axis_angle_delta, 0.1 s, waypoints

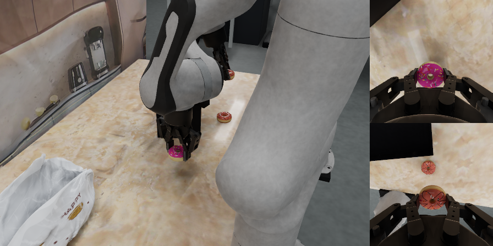R 230 -356 185, -35 -8 -93, 22 -98 0, 48. L 268 -16 82, 0 0 -100, -96 29 0, 48. Camera -3 623 631, 31 -78 -55, -93 -37 0

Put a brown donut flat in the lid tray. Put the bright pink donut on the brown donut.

right position: 5.7 5.0 4.0; rotation: -0.27 0.81 -0.53 0.2; gripper: 4.8
left position: -0.1 0.0 0.0; rotation: 0.43 0.44 0.78 0.4; gripper: 4.9
